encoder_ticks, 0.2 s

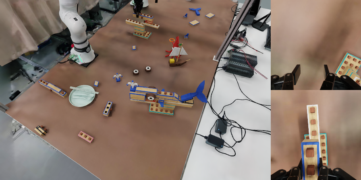R joints 67 11 1 -119 -2 130 -110, 222 3 191, 2 -1 -100, 2 100 -1, 32. L joints -65 -19 17 -143 6 124 -79, 294 219 247, -1 1 -100, 45 -89 -1, 52. Camera 838 -1160 901, -28 50 -82, 88 48 -1
2806,2169,2057,692,2026,3522,797,32,1308,1836,2244,422,2120,3453,1153,52

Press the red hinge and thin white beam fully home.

2799,2197,2058,709,2038,3532,762,0,1308,1836,2244,422,2120,3453,1153,53
